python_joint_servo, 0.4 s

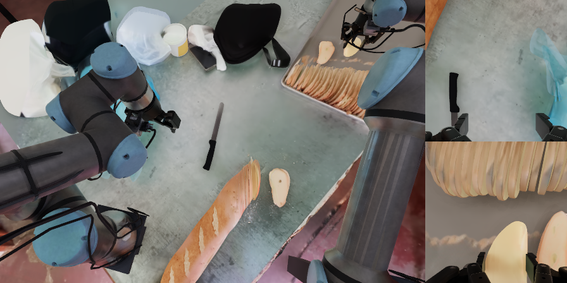R joints 85 -23 42 -110 -90 -2, 870 -307 68, 0 0 -100, 6 100 0, 55. L joints 56 -102 140 -128 -90 -34, 340 290 212, 0 1 -100, 0 100 1, 87. Camera 84 -9 871, 34 18 -92, 22 -97 -11
right.servo_j([1.479, -0.394, 0.739, -1.915, -1.573, -0.033])
right.gripper.move(0.055)
left.servo_j([0.975, -1.779, 2.437, -2.227, -1.572, -0.594])
left.gripper.move(0.087)

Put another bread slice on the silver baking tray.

right.servo_j([1.479, -0.327, 0.736, -1.981, -1.575, -0.033])
right.gripper.move(0.054)
